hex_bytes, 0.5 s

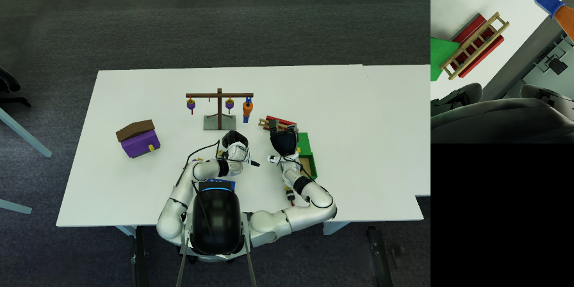R 230 800 501, 9 52 85, -63 -63 45, 44, tips -30 60 130, -31 112 124, -56 44 53. L 46 945 470, -31 95 -6, 47 21 86, 42, tips 26 58 123, 31 112 125, 53 41 49. Camera 995, -2 88 48, 100 2 0

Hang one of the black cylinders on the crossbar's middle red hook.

8008008008008008009068008008008008008008008008007FF7F88687F98047FE98B800800800800800800800800800
